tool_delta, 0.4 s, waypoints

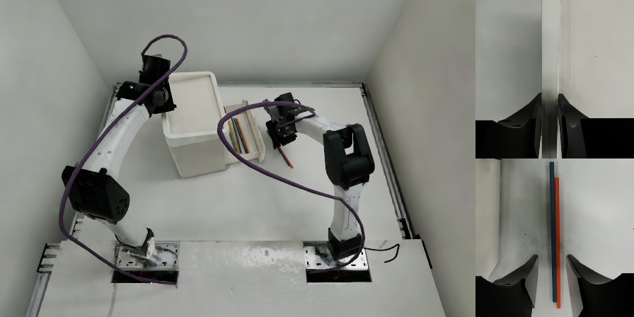R 163 914 593, -17 92 36, 91 0 42, 30. L -239 688 591, -18 70 69, 97 0 25, 15. Camera 950, 0 87 50, 100 0 0

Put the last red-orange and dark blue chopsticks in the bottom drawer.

R491500524500501500501 L496501504500497500485
